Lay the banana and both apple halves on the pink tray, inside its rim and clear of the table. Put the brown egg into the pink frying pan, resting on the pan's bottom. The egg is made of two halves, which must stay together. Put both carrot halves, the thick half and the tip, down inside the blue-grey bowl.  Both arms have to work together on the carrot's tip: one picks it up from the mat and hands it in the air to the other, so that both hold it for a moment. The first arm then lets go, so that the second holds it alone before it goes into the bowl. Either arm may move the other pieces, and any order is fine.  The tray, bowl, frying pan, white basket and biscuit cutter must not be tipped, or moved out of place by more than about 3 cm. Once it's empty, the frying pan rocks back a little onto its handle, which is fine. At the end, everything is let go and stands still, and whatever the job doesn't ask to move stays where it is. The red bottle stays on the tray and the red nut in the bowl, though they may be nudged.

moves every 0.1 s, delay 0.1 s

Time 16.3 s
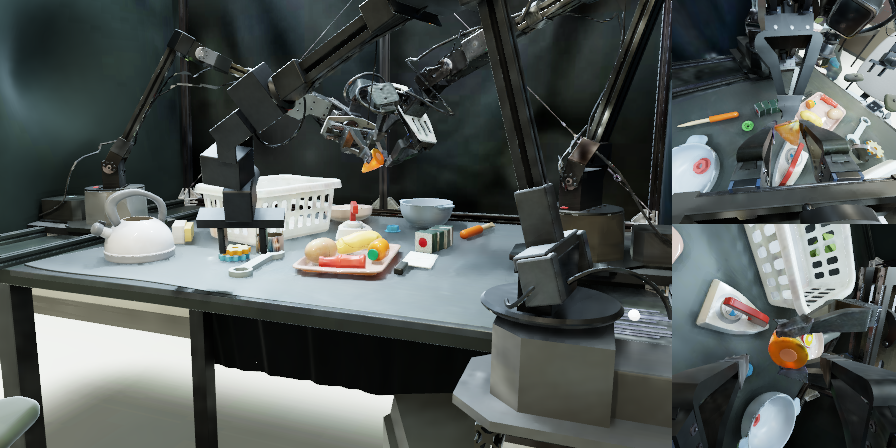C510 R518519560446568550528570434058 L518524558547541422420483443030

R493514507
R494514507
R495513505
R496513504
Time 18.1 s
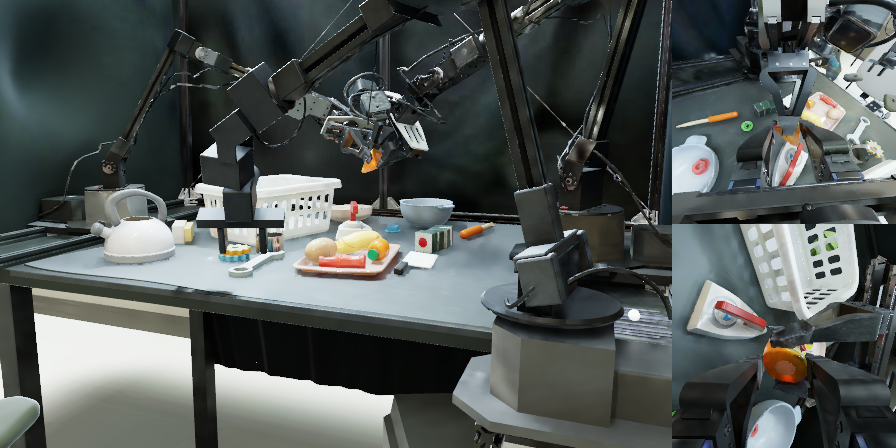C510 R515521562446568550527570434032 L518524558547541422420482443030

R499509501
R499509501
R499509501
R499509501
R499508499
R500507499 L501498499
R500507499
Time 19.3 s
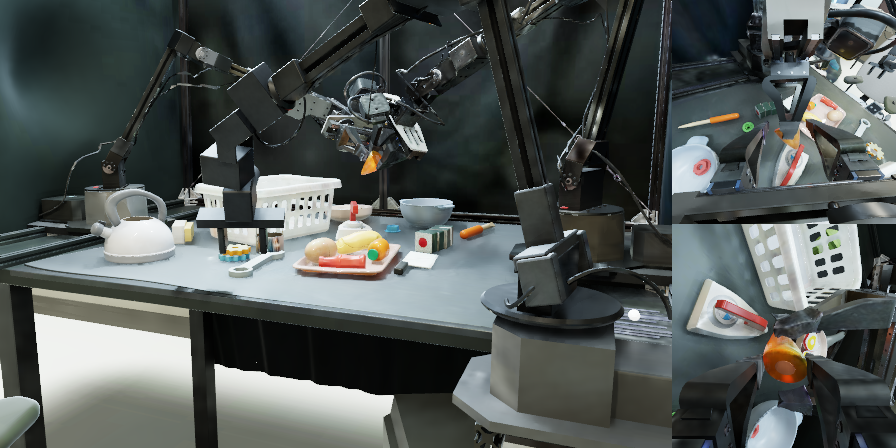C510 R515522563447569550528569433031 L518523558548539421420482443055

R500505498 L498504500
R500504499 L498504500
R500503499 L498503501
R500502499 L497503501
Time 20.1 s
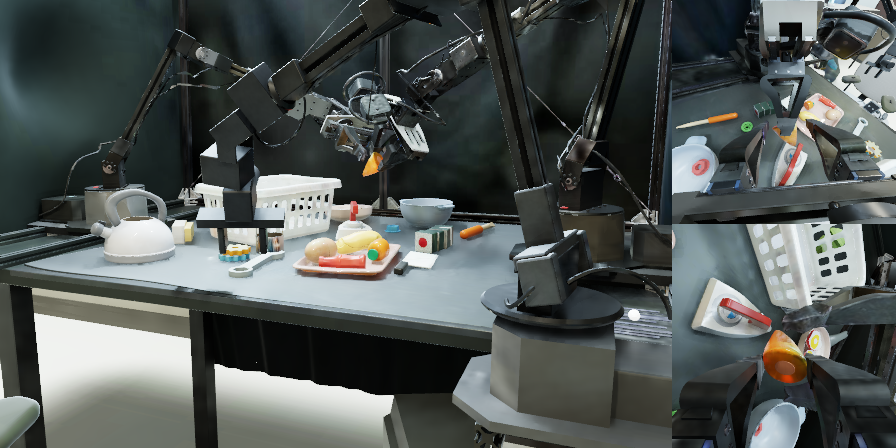C510 R516522562448570549528568433031 L517523560547539421419482444056

R516487495498502498490 L483489528501497504500
R517494505496504496490 L483493526500495508500
R519501517493506493490 L485496521499492512500
R520504526491508492490 L485498517498491514500
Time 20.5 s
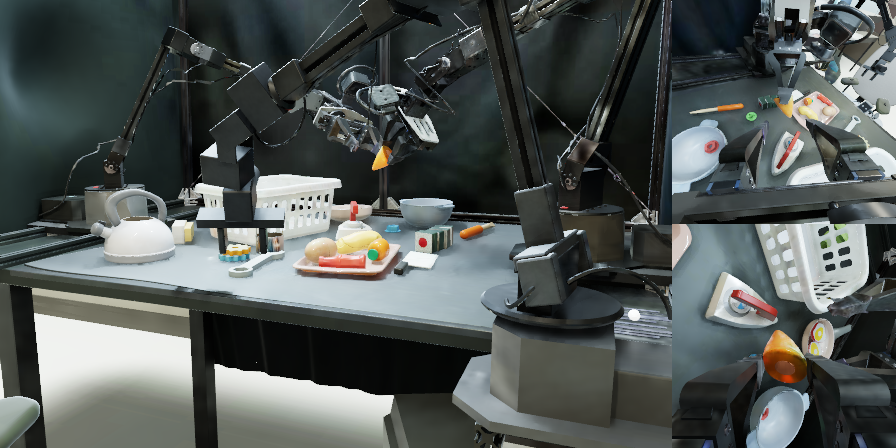C510 R522520561453574547529564429031 L513519569548541423425474439056

R521508532489509491490 L487500517498489516500
R521511534488509491490 L488502517497488517500
R520512535487509492490 L488502516497487517500
R519513535487509492490 L488503516497487517500
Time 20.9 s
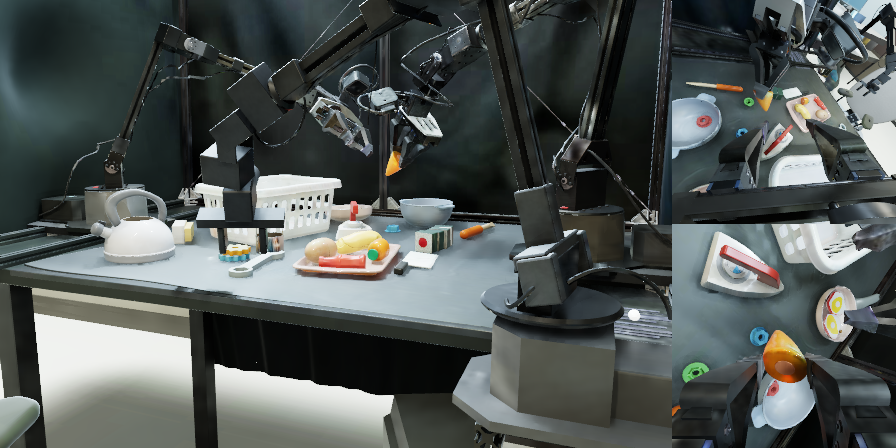C510 R527524571465584541528551418031 L510519573550546427439458432056

R519513535487508492490 L489503516497487516500
R519514535486508492490 L489504515497487517500
R519514535486508493490 L489504516497486517500
R519514534487507493490 L490503515498486516500
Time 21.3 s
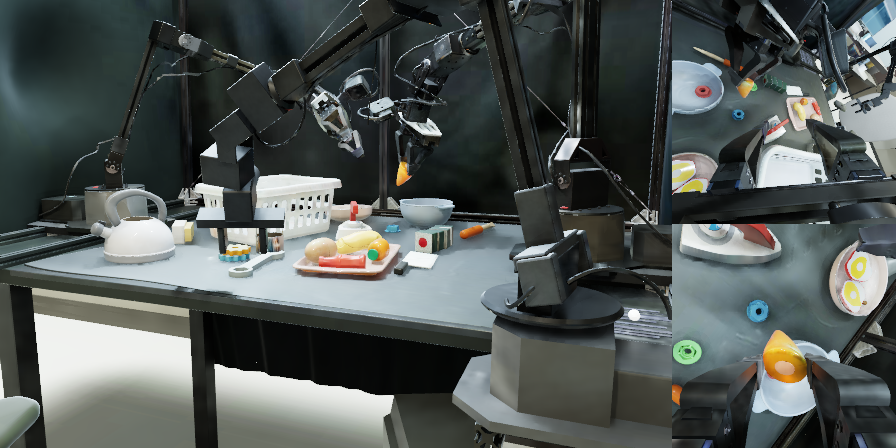C510 R534531585479594526522530407031 L507519577551553433466441427056

R518514532487506494490 L490504515498486516500
R517513531488506495490 L490504515497486516500
R515514529489505495490 L490504516497485516500
R514514527490505496490 L490505516497485516500
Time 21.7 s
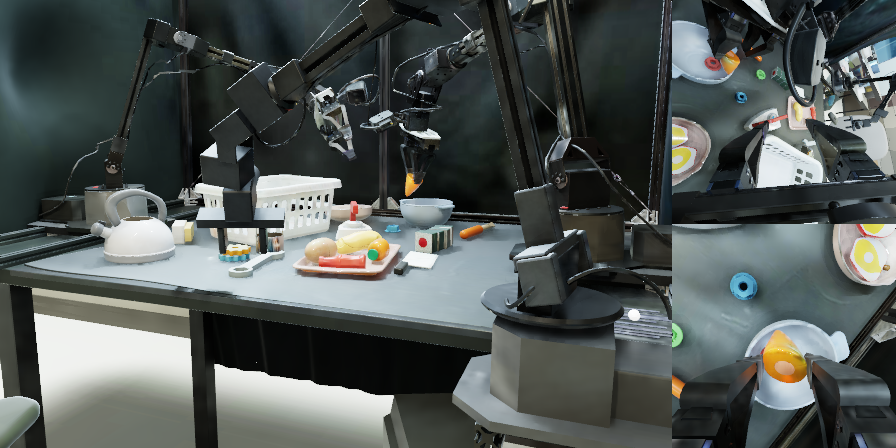C510 R540538596487599512517514402031 L505519581552559438493431428056

R510518518493503497490 L490505516497485516500
R507519511497502499490 L490505516497484516500
R504519506 L490504516498484515500
R502517504 L491505516498484515500
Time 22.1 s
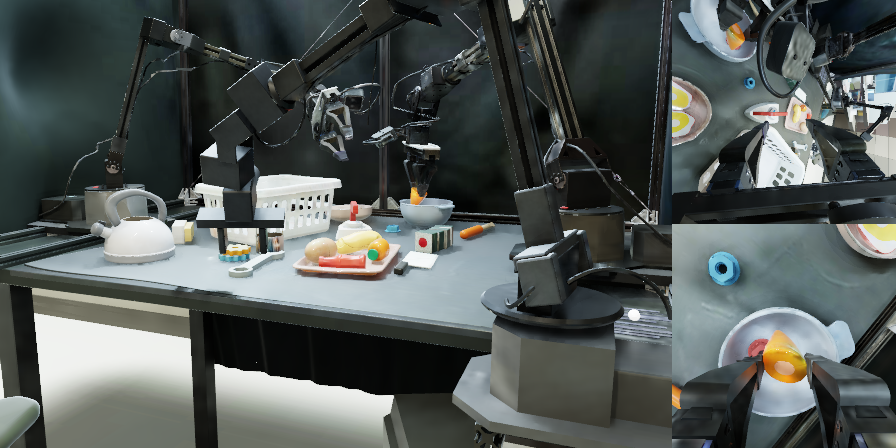C510 R542547601490599505514507401031 L504520585551565444521428434056

R502513501 L491505516498484515505
R503509500 L491505516498484515505
R503503499 L491504517498484514500
R503500499 L491504517498484514500
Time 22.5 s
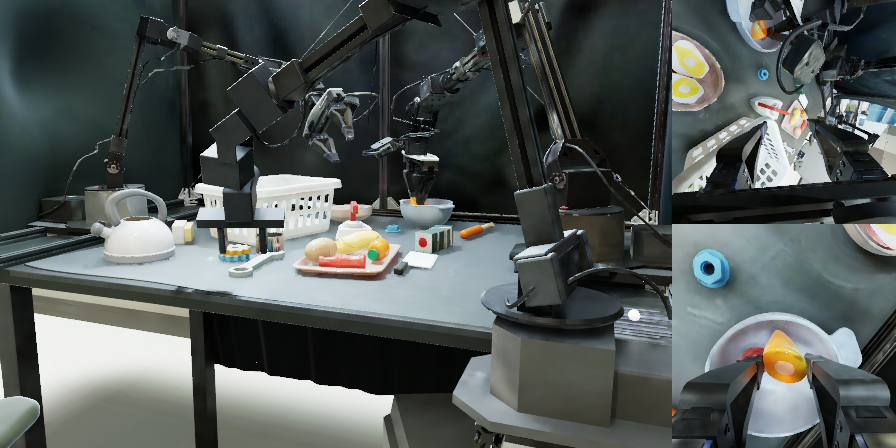C510 R542551601490599506513507401031 L502521588549571450545430445060

R502498500500499500515 L491504517498483514500
R503497499500499500515 L492503517498483514500
R503494500500499500512 L492502517498483513500
R502491500 L493502517498483513500
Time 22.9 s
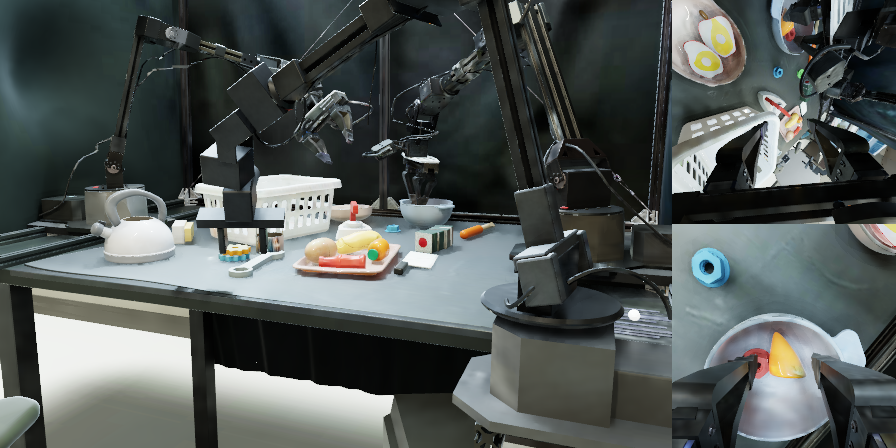C510 R542552601490599505514507401044 L500523592546577455568437462060

R503483500 L493502518499483512500
R503474500 L494502518499482512500
R503462501 L494501518499482512500
R503452501503500501500 L495501517499482512500
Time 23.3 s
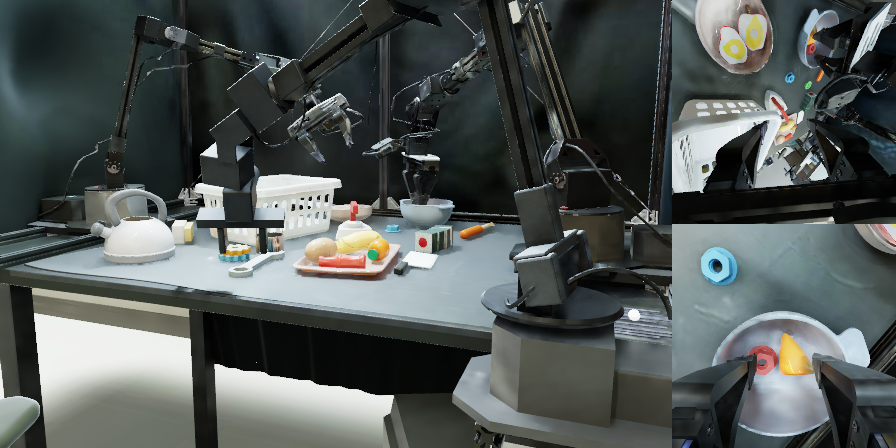C510 R542550600491600503515504401044 L498524596543581460584448483060

R500455495503499501500 L496502517500483512500
R498462488502497501500 L497503517500483513500
R495471481501495500500 L499505517500482513500
R490477475500493500500 L500509515499482514500
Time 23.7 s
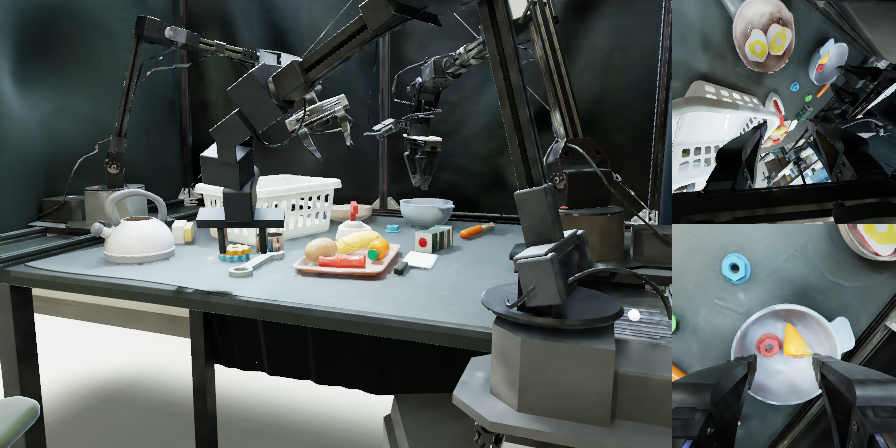C510 R542540598491600503515504401044 L497523600539586466592461506060

R486482469499491499506 L501512514499482514500
R485485467499491499506 L501512512500483514500
R485488465498490498500 L502512511501483514500
R486490465498490498500 L503512510501483514500
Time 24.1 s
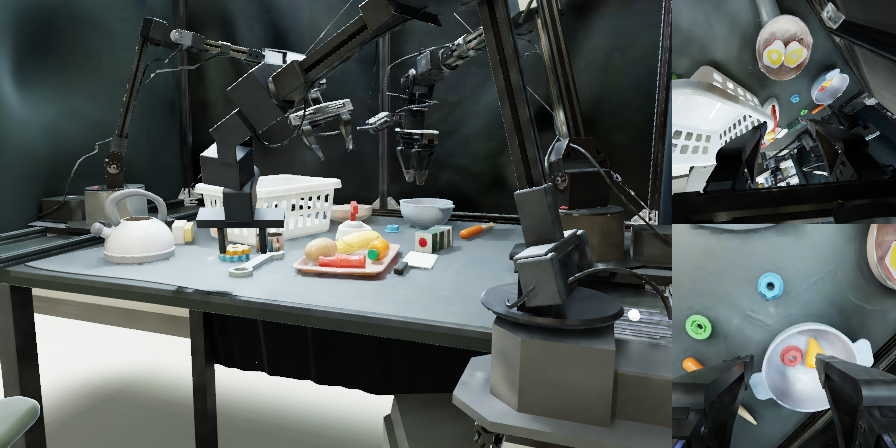C510 R538537588492600499524501403050 L498525604532590471592477531060

R485490465498489498500 L502513510501483514500
R485491465498489498500 L502513510501483514500
R485492463498488498500 L502513510501482514500
R485492462498487498500 L503513510502482514500
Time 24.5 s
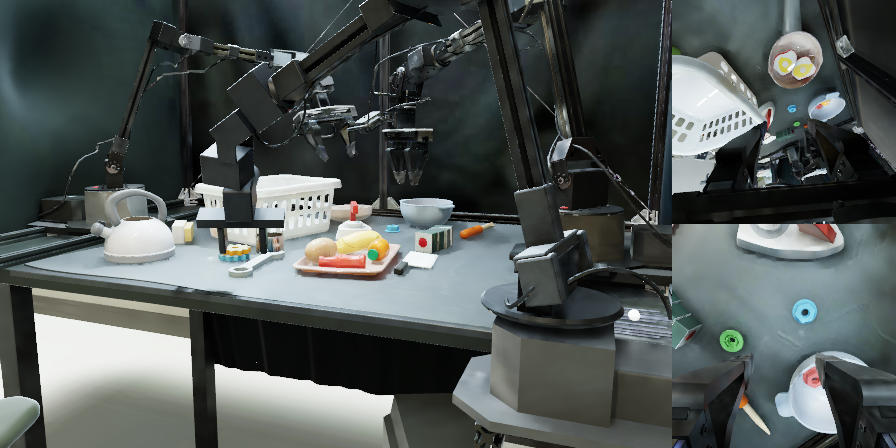C510 R532536576496600494535496406050 L499527606524594475585492553060

R485492463498487498500 L503512510503482514500
R485493462498487497500 L502512511503482514500
R485494462498487497500 L502512511503481513500
R486495462498486497500 L502513512504481513500
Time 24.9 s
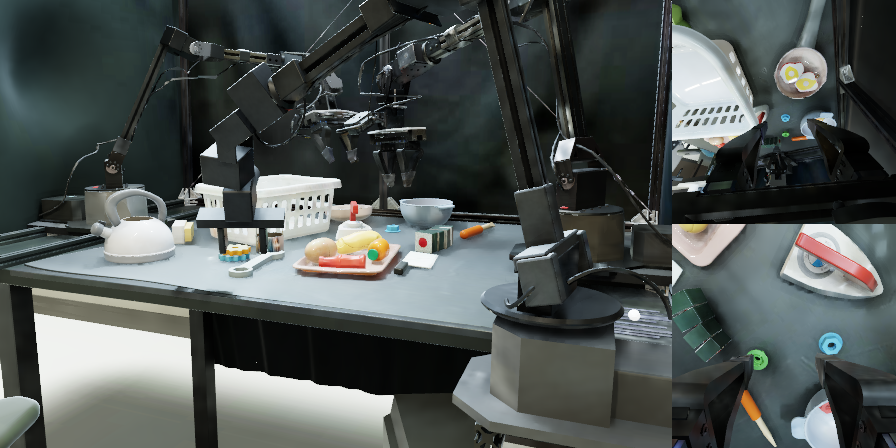C510 R526536563500600490548492412050 L501530609515597479569505572060

R486495462498485497500 L502512511504481513500
R486494463498486497500 L502512511504482513500
R486495462498485497500 L502512511505482513500
R486496462498485497500 L503512511506481512500
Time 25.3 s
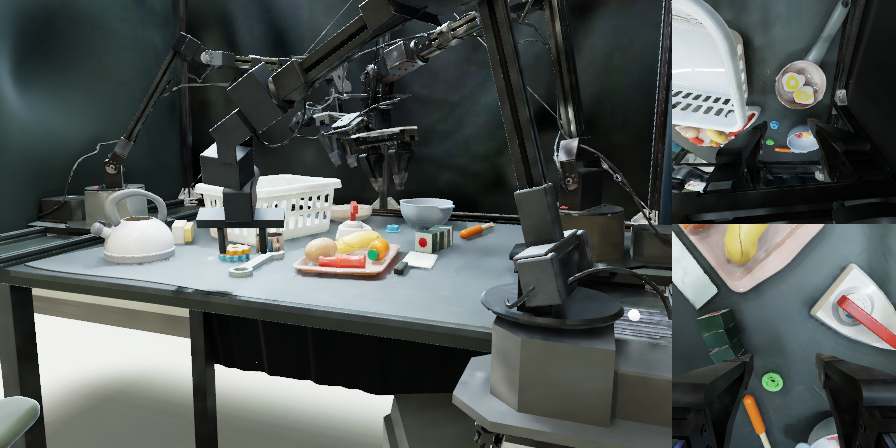C510 R520537550506599487560486421050 L502533611506598483548512587060

R487496462498485497500 L502512511506481512500
R487497462498485497500 L502512511506482512500
R488498463498485497500 L502512511507483511500
R489499464498486497500 L502513511507483511500
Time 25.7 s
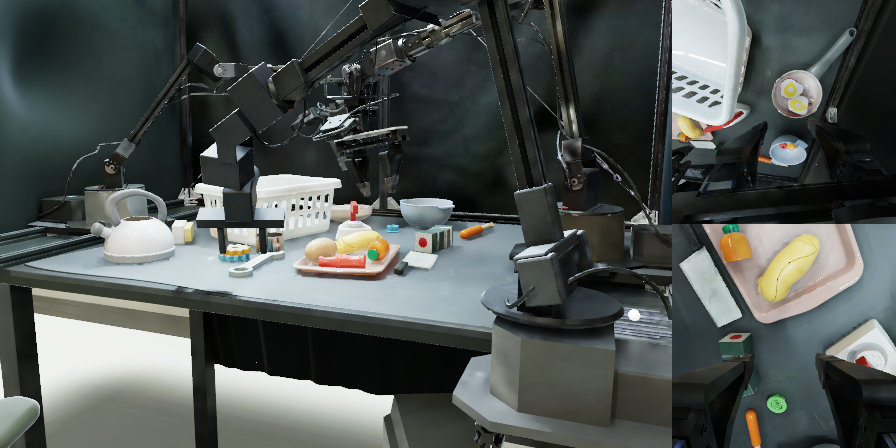C510 R514537537512598486572482433050 L504536614497599487524513596060

R491502466499488496500 L502514509507485509500
R493504470499489496500 L501514508506487508500
R497504477499492497500 L500512508505491506500
R500506483499495498500 L500513507505495504500
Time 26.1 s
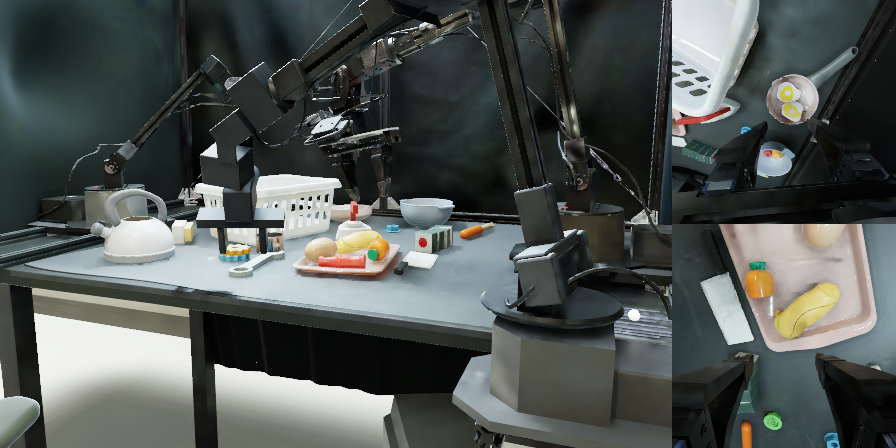C510 R510538526516598487580479444050 L505539615490599490505510599060

R503507488499497498500 L500513507504497503500
R502507488500497499500 L501513506504498502500
R502507489 L500512506504498502500
R502505491 L499510506503498502500
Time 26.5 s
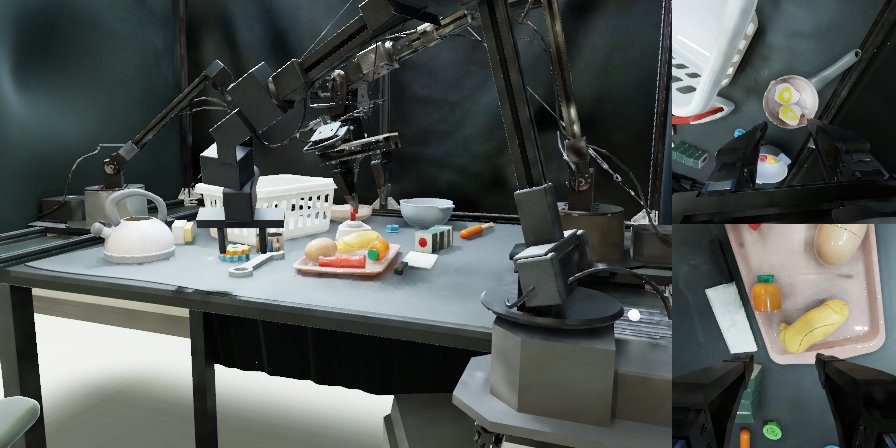C510 R509541522518598487582478447050 L505543616488599491501509600060

R503504493 L499509504503499501500
R504504493 L498511505503500501500
R504505493 L497513504503500501500
R504504494 L497510504503500502500
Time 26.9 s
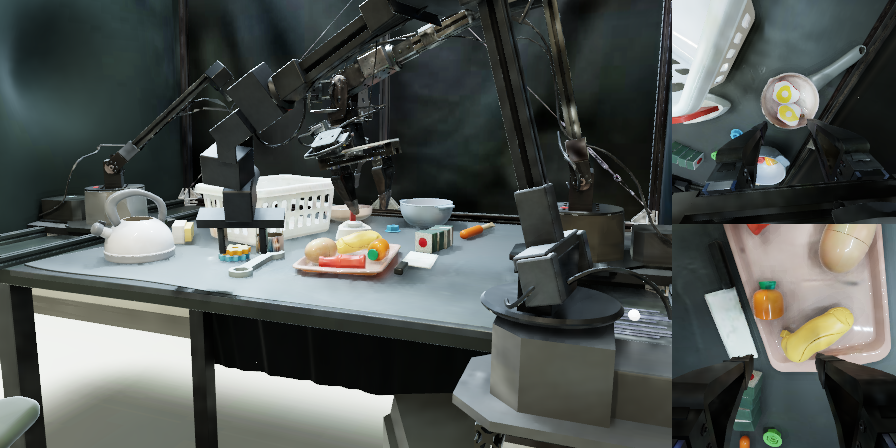C510 R510543520518598487582478447050 L506546616489599492501509600060

R503501496 L497504504503500502500
R503500497 L496503504503500502500
R503499497 L496502504503500502500
R502498498 L496503504503500502500
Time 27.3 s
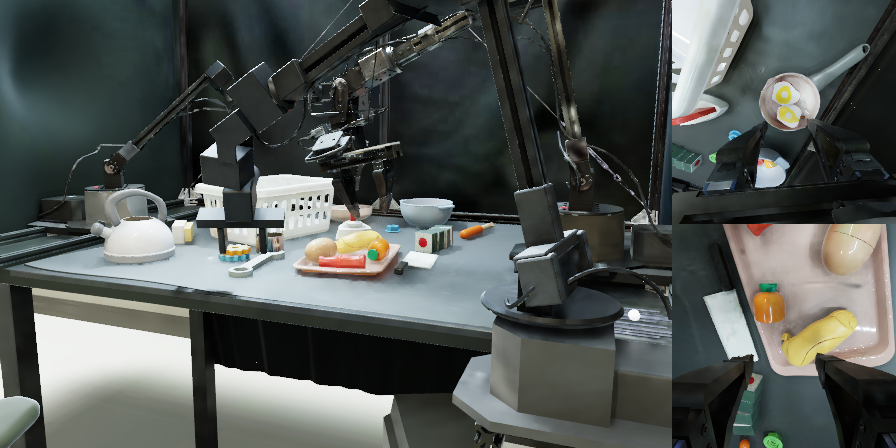C510 R510544520518598487582478447050 L506547617489599492501508600060

R502499498 L496503504503500502500
R502498498 L496503503502500502500
R502498498 L496502503502500502500
R502498498 L496502504503500502500
R502498498 L496503504503500502500
R502498498 L496502504503500502500
R502499498 L496502504503500502500
R502499498 L496502503502500502500
R501498499 L496502503502500502500
R501498499 L496503504503500502500
R501498499 L496503504503500502500
R501498499 L496502504503500502500
R500498500 L496502503503500502500
R500498500 L496502503502500502500
R500498500 L496502503502500502500
R500498500 L496502503503500502500
R500498500 L496502504503500502500
R500498500 L495502504503500502500
R500498500 L495502504503500502500
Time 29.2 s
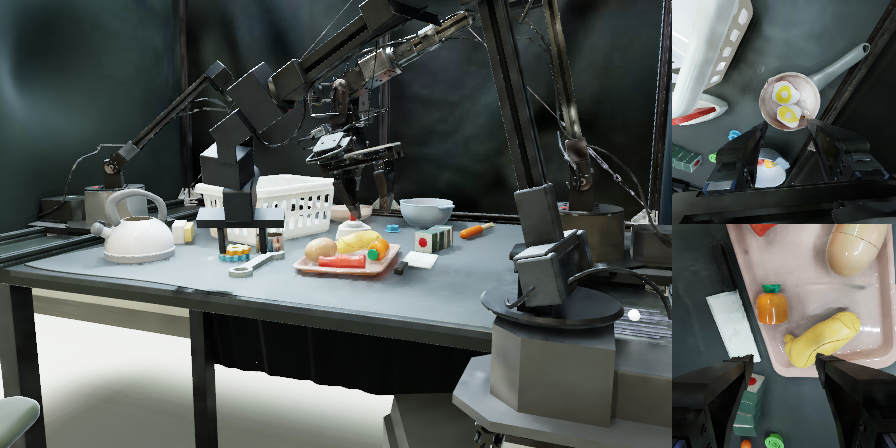C510 R511545519519597487582477448050 L507547616489599492501508600060

R500498500 L496501504502500502500
L496500504503500502500
L496500505503500502500
L497500505503500501500
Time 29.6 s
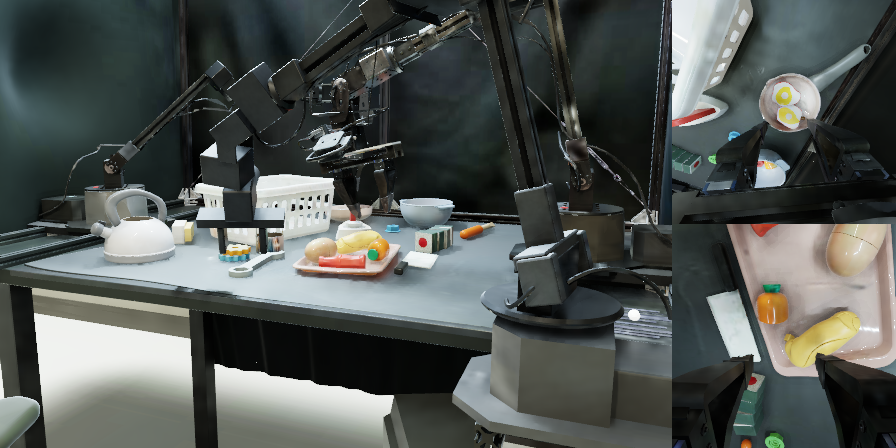C510 R511544519519597487582477448050 L506548616489599492501508600060

L497500504
L497500504
L496500504503500502500
L496499504503500502500
L496500504503500502500
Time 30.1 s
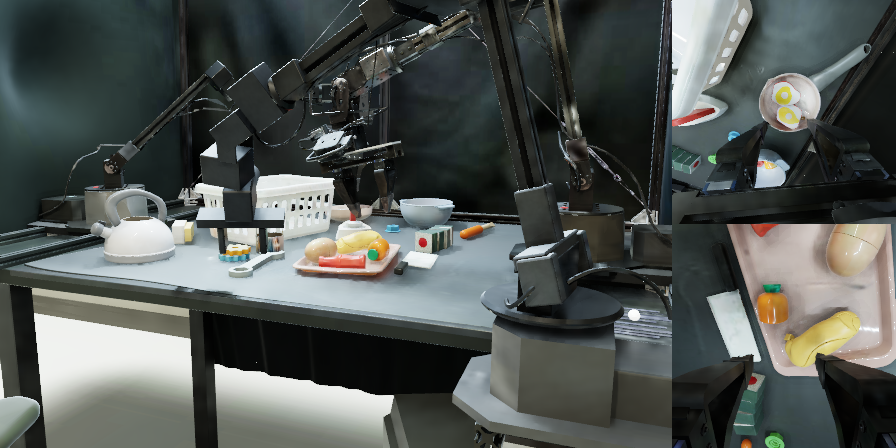C510 R511544519519597487582477448050 L506548616489599492501508600060

L497500504
L498500504
R500505489 L499505505503501500500
R500512478500499500500 L501510506503503499500
R500519470 L502518507504504498500
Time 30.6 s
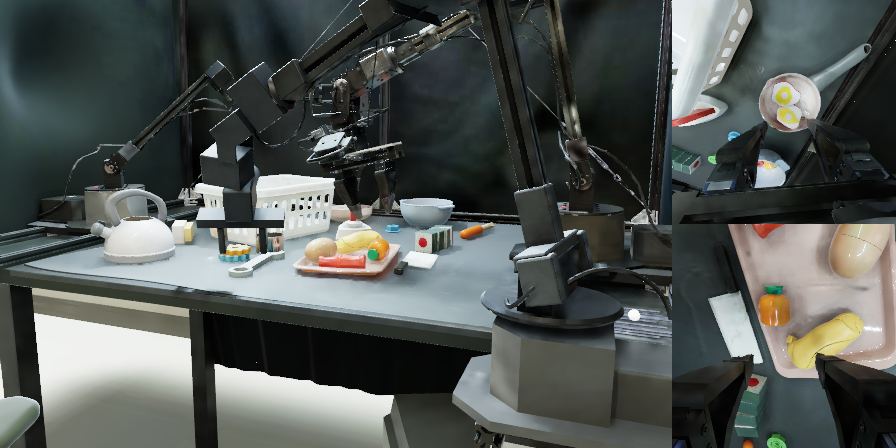C510 R511546516519597487582477448050 L507549617490599492502508600060

R501523467499498500500 L501522507504505498500
R504527478 L498527507504503499500
R506531488 L496529506504502500500
R506529496 L495526505503501500500
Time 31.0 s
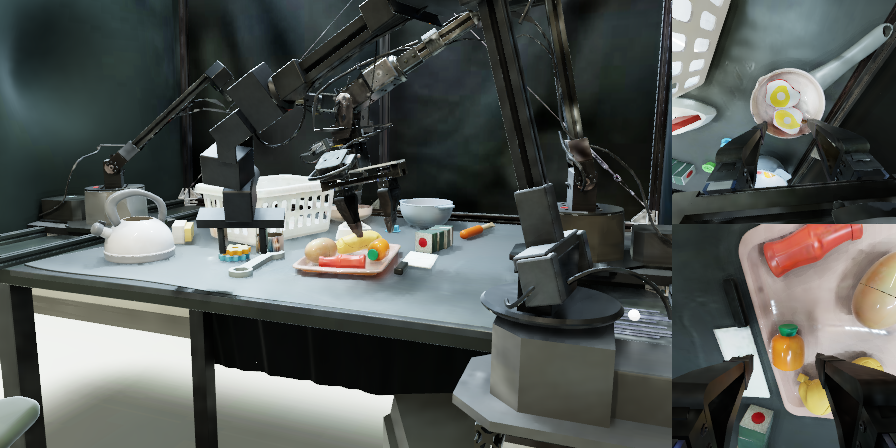C510 R511552508518598488584478450050 L508556617493600494505507600060

R506526497 L495522505503501500500
R505519498 L494515505503501501500
R504514498 L494510505503501501500
R503509498500500498460 L494509505503501502460
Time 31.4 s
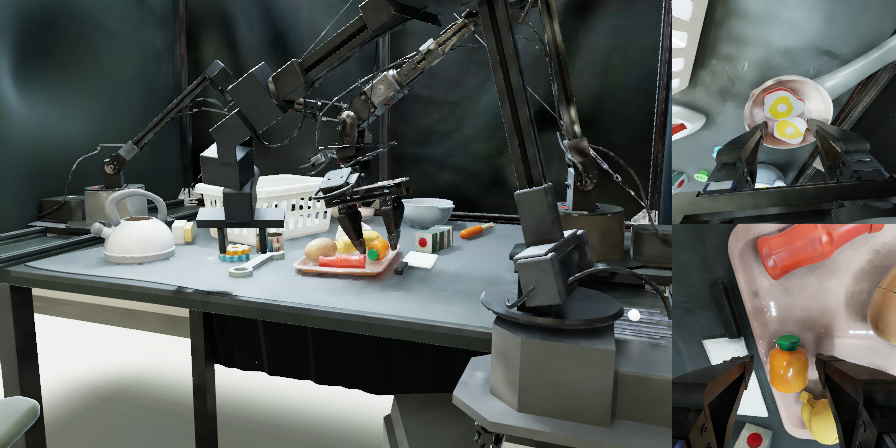C510 R512559507517598488584479449050 L508561617495600494505506600060

R503507498499500498460 L494509505503501502460
R503506499499500498463 L494508505502501503460
R503506500500500498473 L494506505502501503460
R503506500500500498474 L494506505503501502460
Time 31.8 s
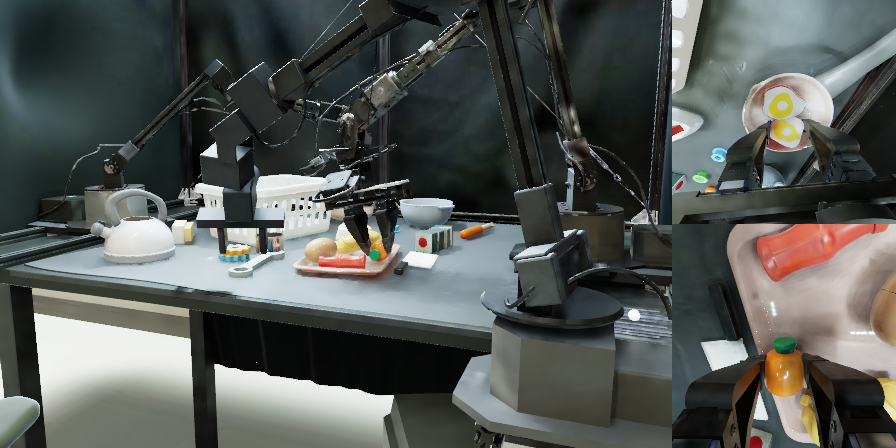C510 R512559507518598488583478449027 L508562617496600495505506600045

R502506499499500498474 L495506505503501502460
R503500500 L494499504502501503490
R503494500 L494494504502501504490
R501482500 L495482505502501504490
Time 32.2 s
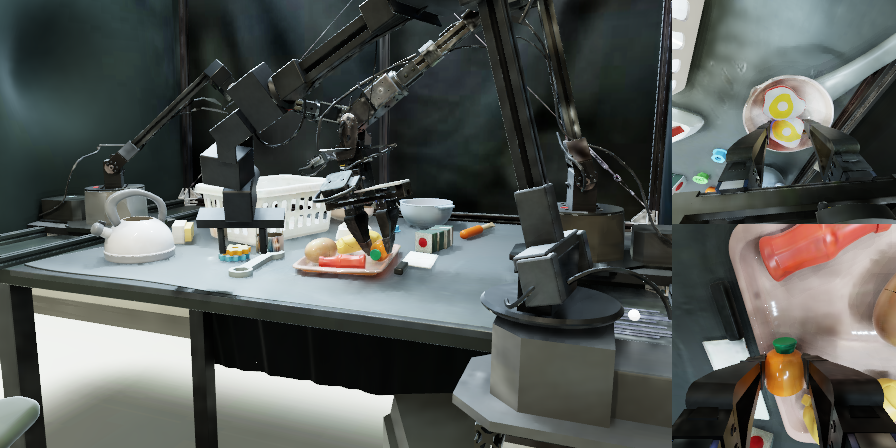C510 R513559507519597487583477450026 L508562617495600495505506600045

R499472500 L497474505502501504490
R498478501 L497481505502501503490
R498489501 L497491505503501502490
R497497502 L497499505503501502490
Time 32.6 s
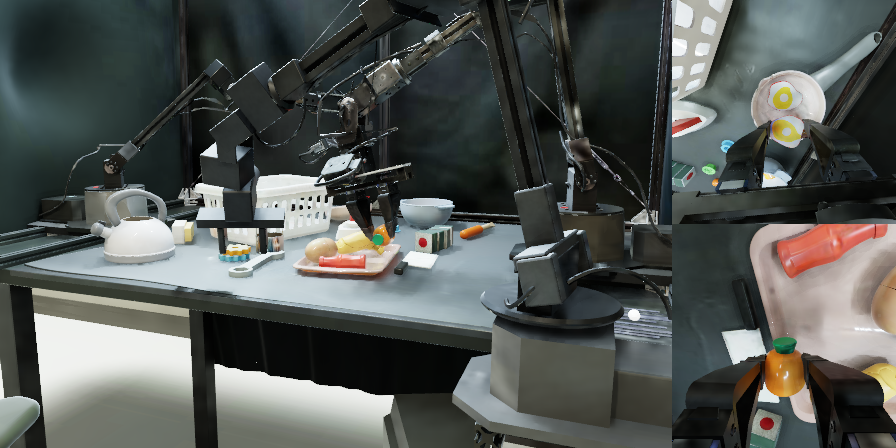C510 R514552506520597487583476450026 L507555617492599494505506600045

R497499502 L498500505503501501490
R497499502 L498500505503501501490
R498499501 L498501505503501501490
R498499501 L498501505503501501490
R498499501 L498501505503501501490
R498499501 L497501505502501502490
R498499501 L497501505502501502490
R497499502 L498501505503501501490
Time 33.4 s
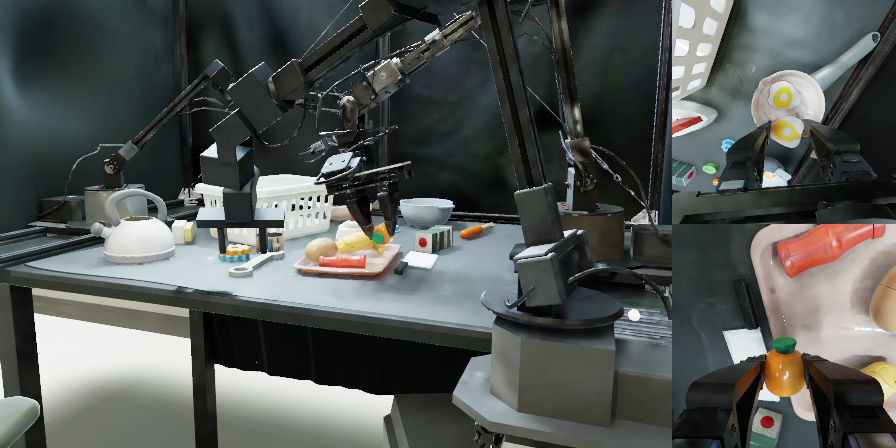C510 R514552506520597487583476450026 L507555617492599494505507600045

R499500501 L498502506503501501490
L497503505503501502490
L497502505503501502490
L497502505503501501490
L497502505
L497502505503501501490
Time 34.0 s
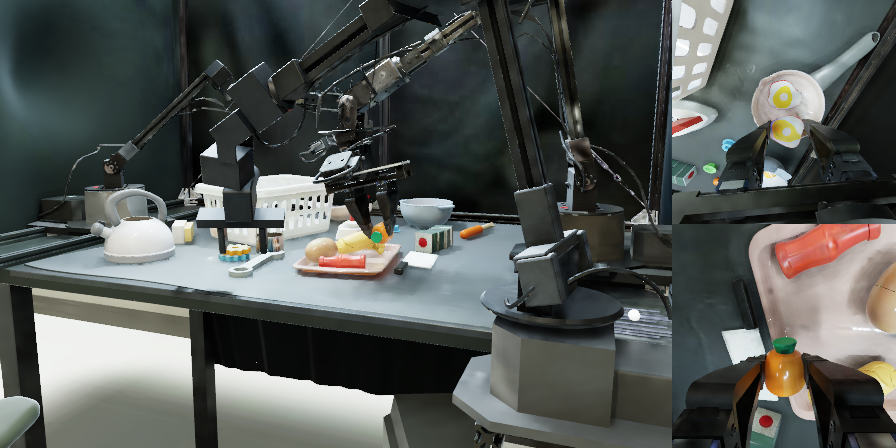C510 R513552507520597487583476450026 L508555617492600494506507600045

L496501505502501502490
L495501504502501502490
L496502505503501502490
L497501505503500502490
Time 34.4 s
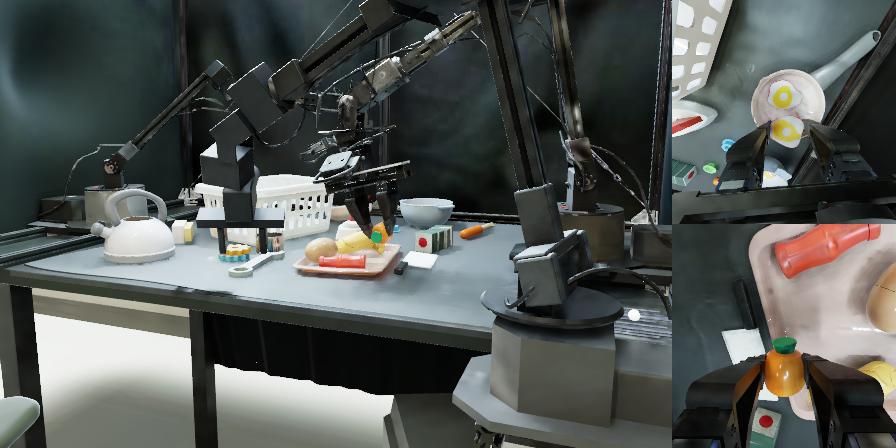C510 R513552507520597487583477450026 L507555617492600494506507600045

L497501505503500502490
L497502505503500502490
L497502505
L497503505
R500489500 L498491505
R500478500 L498480505
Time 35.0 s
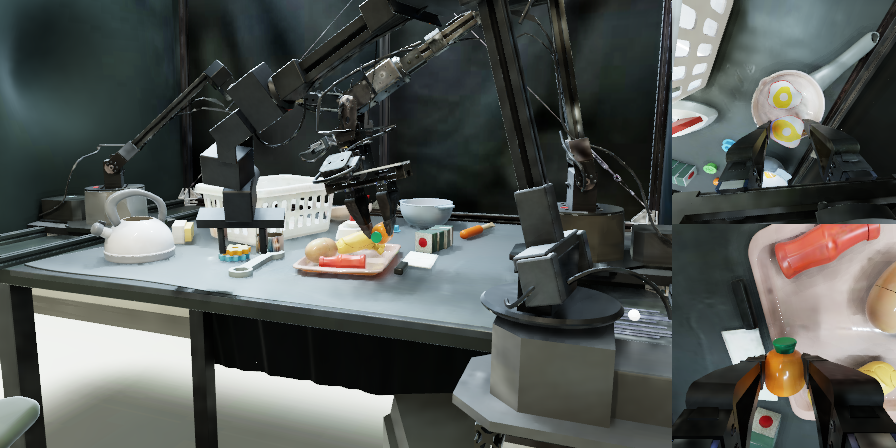C510 R513551507520597487583476450026 L507554617492599494506507600045

R504474511499500502490 L499476492502503499490
R509475522498499504490 L501475479502506497490
R510482523498499504490 L502477479503506497490
R512487526498500504490 L504480473503508497490
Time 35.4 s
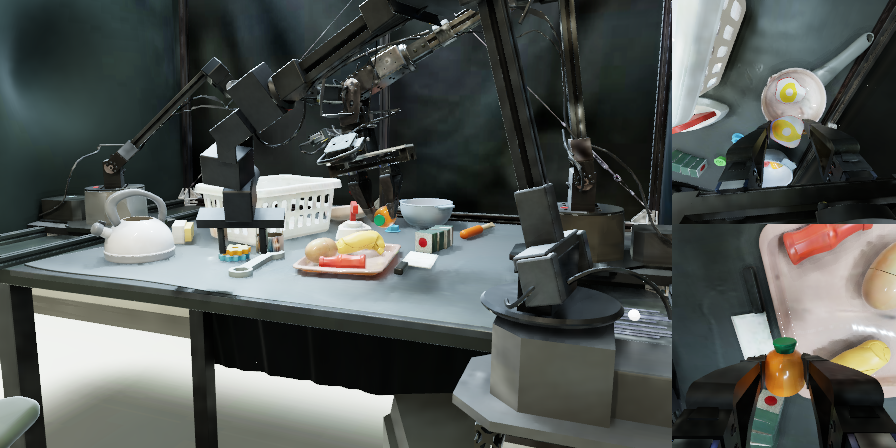C510 R516543512517597485584478450026 L508547612493600494510507599045

R514490528498499505490 L504483471503509497490
R518491531497499505490 L505483468502510496490
R520494533497499505490 L505483465502511495490
R520495533498499505490 L504485464502512496490
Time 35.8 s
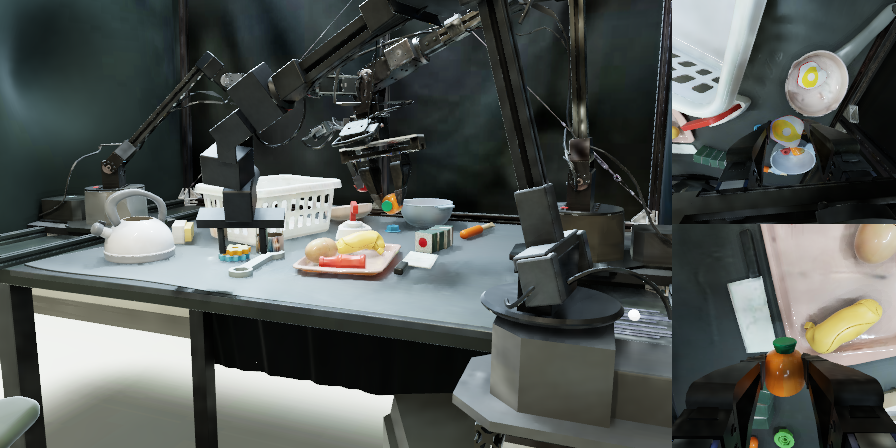C510 R520540523511598483586482452026 L511543599497600494521507598045

R521496533498499505490 L503486465502511496490
R521497533498499506490 L499489464502512496490
R522498534499499506490 L497490464502512495490
R522499532499499506490 L496491464502512495490
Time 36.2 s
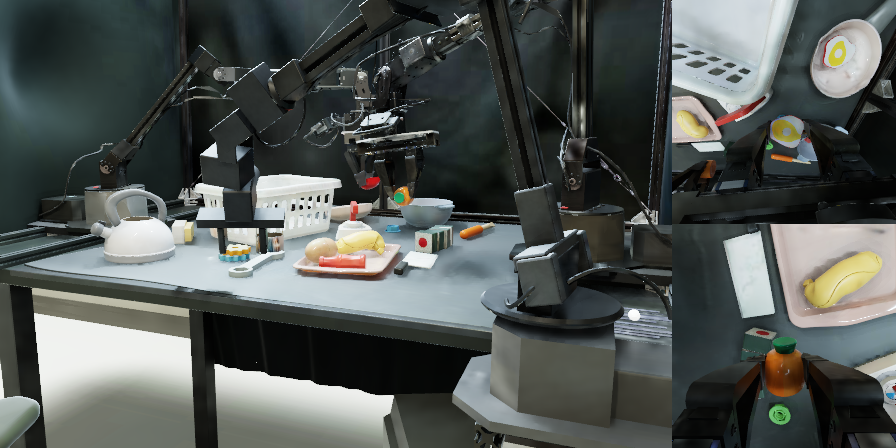C510 R526538534505598481587487453026 L512541587501600493533506594045

R521500532499499505490 L493493464502512495490
R521500533500499505490 L490495464502513495490
R520500534500498505490 L489496466502513495490
R518501535500498505490 L489497465502513495490
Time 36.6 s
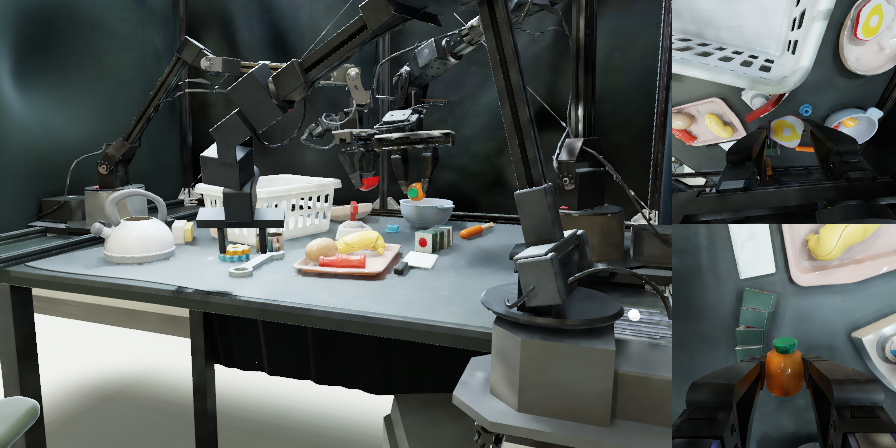C510 R534538546498598481589493455026 L511540572505600492547505588045

R517502536501498504490 L489498465502513495490
R515502536501497504490 L488499465502513495490
R513502536501496503490 L490502465502514496490
R513503536501496502490 L492503465502514496490
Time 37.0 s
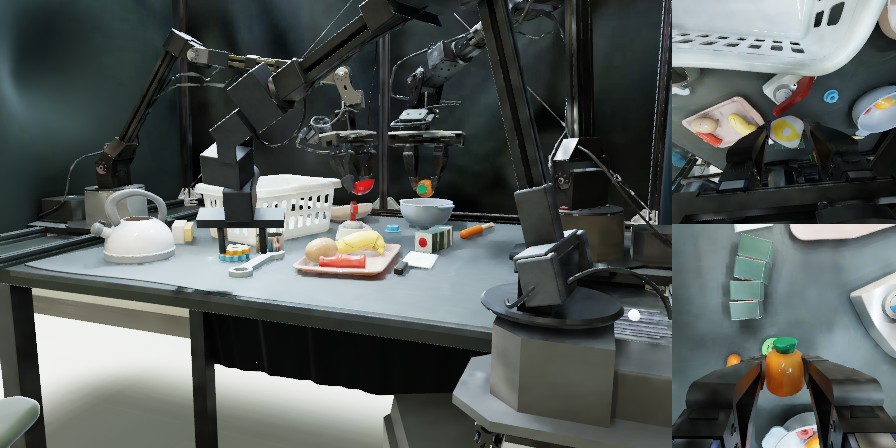C510 R540538560493598483591499458026 L507541556509599489562503578045

R512503536501496502490 L493504466502514497490
R511505536500495500490 L495506465503514498490
R509506537500495499490 L497508465503514499490
R507507536500494498490 L500511465503514499490
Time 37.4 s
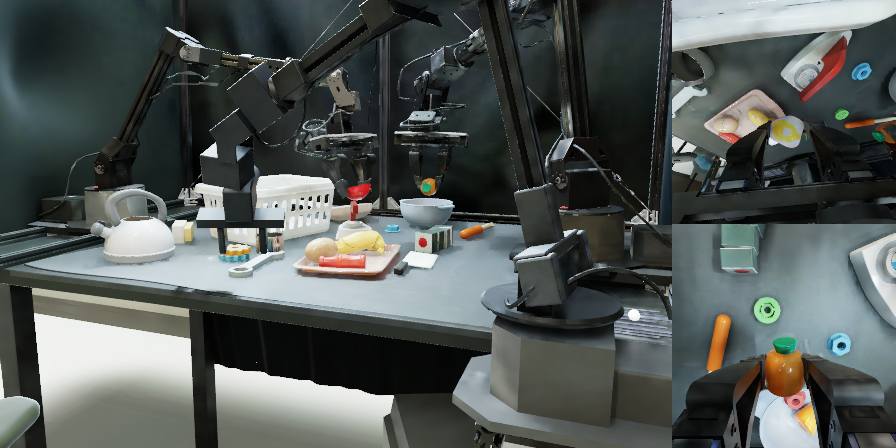C510 R543538571492598484592501462026 L506542543510599487573501568045

R505509535500494498490 L502514465503514500490
R505511535500494497490 L504515465504514500490
R504513535500494497490 L505515465504514500490
R504517530500494497490 L506516466504514500490
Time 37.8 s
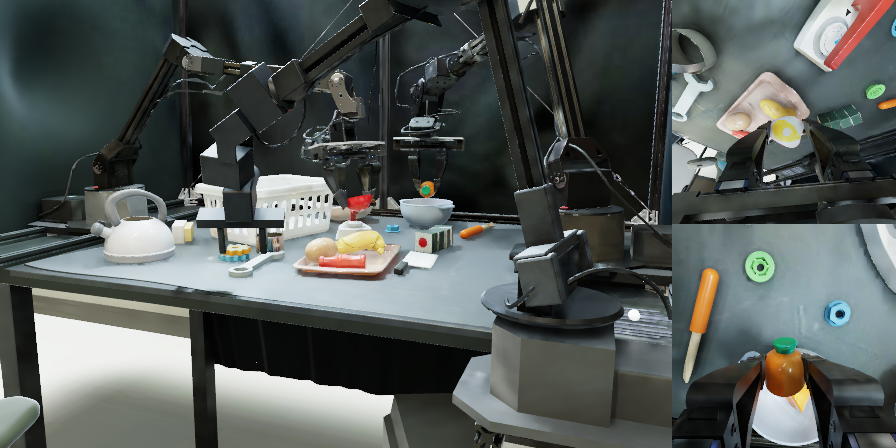C510 R544542584495599484595499468026 L506545529508599486583501555045

R504522526500494497490 L506518467504513500490
R503524522499494497490 L506518468504512500490
R503526514499496498490 L506521474503510500490
R503528507 L505523480503509500490
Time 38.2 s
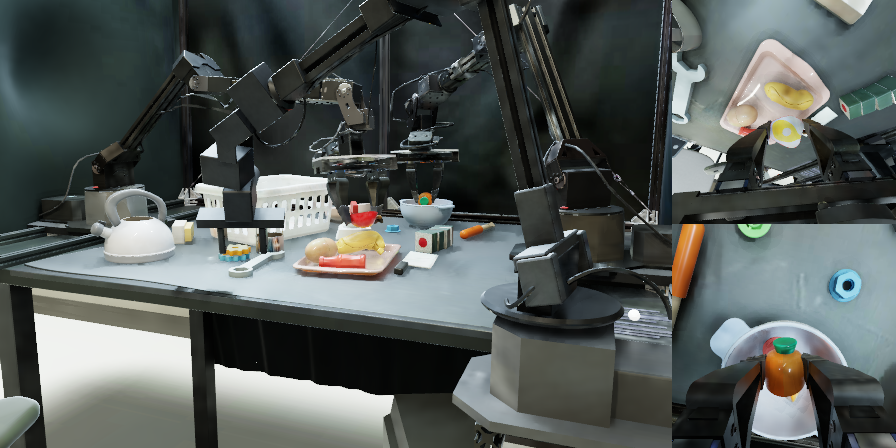C510 R545550592499599483597496474026 L508551515505599486591501542045

R502523504 L504528492503505499490
R503519500 L503530501503502499490
R503513498 L503526505503501499490
R503512497 L501524507503501500490
